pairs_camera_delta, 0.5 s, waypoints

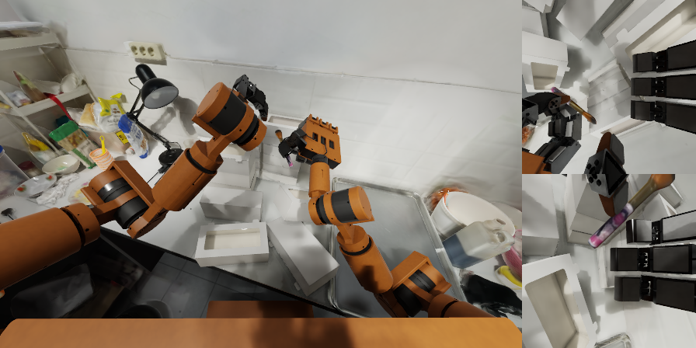R 99 -78 652, -51 51 69, -76 10 -64, 12, tips -134 -59 125, -125 -84 110, -87 -99 113, -68 -126 102. L -7 -183 612, 77 40 50, -62 27 74, 46, tips -134 61 128, -140 112 128, -117 140 126, -90 163 115. Base. Head 0 45. Camera 708, 0 -72 -70

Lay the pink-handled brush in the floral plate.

R: position x=-17 y=-7 z=-2 rotation rx=+1.5 ry=-1.0 rz=+2.0 grip=-1 thumb thumb_x=+0 thumb_y=+0 thumb_z=+0 index index_x=+0 index_y=+0 index_z=+0 middle middle_x=+0 middle_y=+0 middle_z=+0 ring ring_x=+1 ring_y=+1 ring_z=+0 | L: position x=-2 y=+0 z=+2 rotation rx=-0.3 ry=-0.5 rz=-0.6 grip=-1 thumb thumb_x=+1 thumb_y=+0 thumb_z=+0 index index_x=+0 index_y=+0 index_z=+0 middle middle_x=+0 middle_y=+0 middle_z=+0 ring ring_x=+0 ring_y=+0 ring_z=+0 | base forward=+0 left=+0 turn_left=+0.0 | head pan=+0.0 tilt=-0.1
